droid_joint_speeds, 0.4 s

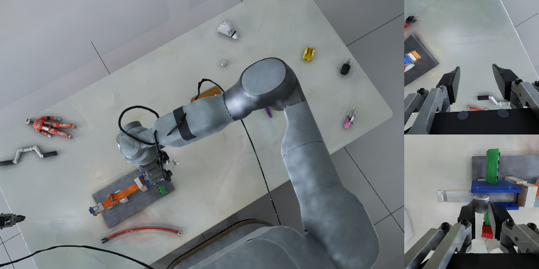R joints 17 76 -81 88 -14 12 -68, 379 33 149, -2 0 -100, -3 100 0, 20. L joints -50 -40 139 -69 88 -27 -43, 443 476 189, 1 -24 -97, 46 86 -21, 44. Camera 143 0 1365, 21 -12 -97, -48 -88 0

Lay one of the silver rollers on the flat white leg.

[-0.02, 0.01, -0.01, -0.02, -0.02, 0.00, 0.02, 1.00, 0.00, 0.00, 0.00, 0.00, 0.00, 0.00, 0.00, 0.56]
